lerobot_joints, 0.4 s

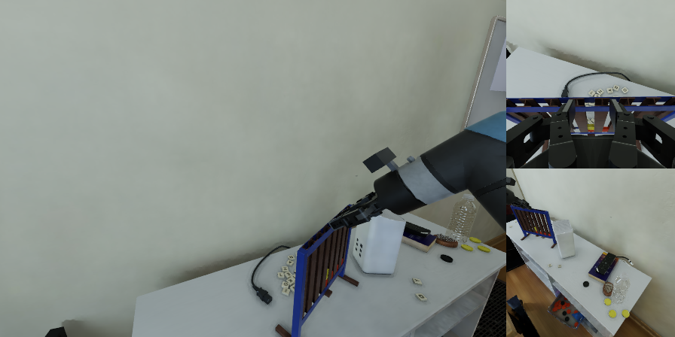R joints -183 -83 154 -202 -71 -20, 417 195 266, 64 29 -71, 42 -91 0, 41. Camera 111 525 503, 90 -34 -28, -36 -93 0
{"j1.pos": -182.6, "j2.pos": -83.0, "j3.pos": 154.1, "j4.pos": -202.3, "j5.pos": -71.1, "j6.pos": -20.0, "grip.pos": 49}

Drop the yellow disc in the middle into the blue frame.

{"j1.pos": -191.1, "j2.pos": -101.9, "j3.pos": 150.7, "j4.pos": -172.3, "j5.pos": -81.1, "j6.pos": -9.7, "grip.pos": 49}
